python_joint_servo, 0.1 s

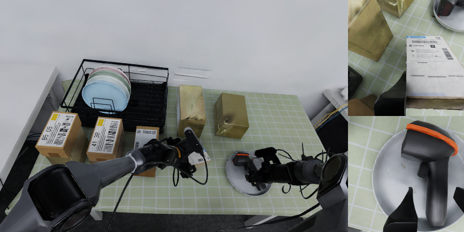R joints -36 102 -33 51 18 -94, 254 -420 41, 32 7 -94, 17 -99 -1, 70. L joints -51 124 -86 -11 19 24, 316 -150 95, 29 -51 -81, -93 -35 -11, 76. Camera 0 4 765, 60 -16 -79, -12 -99 11
right.servo_j([-0.623, 1.777, -0.569, 0.895, 0.313, -1.648])
right.gripper.move(0.070)
left.servo_j([-0.898, 2.164, -1.507, -0.196, 0.329, 0.416])
left.gripper.move(0.076)

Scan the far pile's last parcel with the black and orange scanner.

right.servo_j([-0.611, 1.826, -0.568, 1.043, 0.275, -1.801])
left.servo_j([-0.898, 2.164, -1.507, -0.196, 0.329, 0.415])
left.gripper.move(0.036)
